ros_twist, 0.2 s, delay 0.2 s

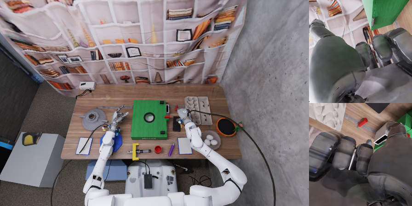R 583 -226 158, 21 1 -98, -96 17 -20, 42, tips -53 -138 233, -50 -190 233, -19 -138 132, 1 -142 128, 18 -151 119. L 646 193 146, 37 -93 2, 83 32 -46, 94, tips -91 113 220, -95 225 217, -42 139 132, -21 145 131, -2 149 119. Camera 58 -13 1304, 49 -2 -87, -1 -100 1

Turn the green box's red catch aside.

right_twist: {linear: {x: 0.035, y: 0.097, z: -0.085}, angular: {x: -0.38, y: 0.35, z: 0.17}}
right_gripper: {position: 0.038}
right_thumb: {thumb_x: 0.000, thumb_y: 0.000, thumb_z: 0.000}
right_index: {index_x: 0.000, index_y: 0.000, index_z: 0.000}
right_middle: {middle_x: 0.000, middle_y: 0.000, middle_z: 0.000}
right_ring: {ring_x: 0.000, ring_y: 0.000, ring_z: 0.000}
right_little: {little_x: 0.000, little_y: 0.000, little_z: 0.000}
left_twist: {linear: {x: 0.000, y: 0.000, z: 0.000}, angular: {x: 0.00, y: 0.00, z: 0.00}}
left_gripper: {position: 0.094}
left_thumb: {thumb_x: 0.000, thumb_y: 0.000, thumb_z: 0.000}
left_index: {index_x: 0.000, index_y: 0.000, index_z: 0.000}
left_middle: {middle_x: 0.000, middle_y: 0.000, middle_z: 0.000}
left_ring: {ring_x: 0.000, ring_y: 0.000, ring_z: 0.000}
left_little: {little_x: 0.000, little_y: 0.000, little_z: 0.000}
